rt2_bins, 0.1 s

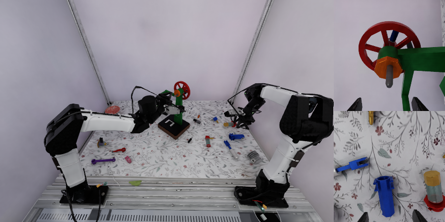R 349 -408 129, 5 23 -97, 100 -9 3, 47. L 384 0 300, 85 -52 4, 4 -1 -100, 55. Camera -176 4 666, 77 2 -64, 1 -100 -2

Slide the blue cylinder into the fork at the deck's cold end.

0 129 125 126 124 127 129 125 128 128 128 128 128 128 106
